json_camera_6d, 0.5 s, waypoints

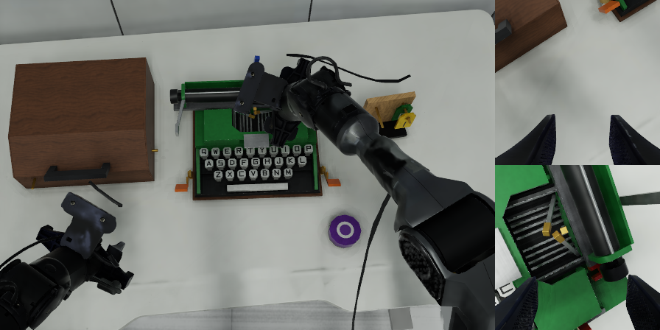R 56 -102 925, -16 -5 99, 33 -94 1, 61. L -215 118 820, 16 -12 98, 88 47 -9, 36. Camera 946, 0 -37 -93
{"right": {"position": [0.056, -0.102, 0.925], "rotation": [-0.929, -0.329, -0.169, 0.332, -0.943, 0.008], "gripper": 0.061}, "left": {"position": [-0.215, 0.118, 0.820], "rotation": [0.452, -0.873, -0.185, 0.877, 0.472, -0.085], "gripper": 0.036}}

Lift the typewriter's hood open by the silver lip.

{"right": {"position": [0.028, -0.063, 0.907], "rotation": [-0.588, -0.791, -0.170, 0.800, -0.599, 0.020], "gripper": 0.062}, "left": {"position": [-0.215, 0.118, 0.820], "rotation": [0.452, -0.873, -0.185, 0.877, 0.472, -0.085], "gripper": 0.037}}
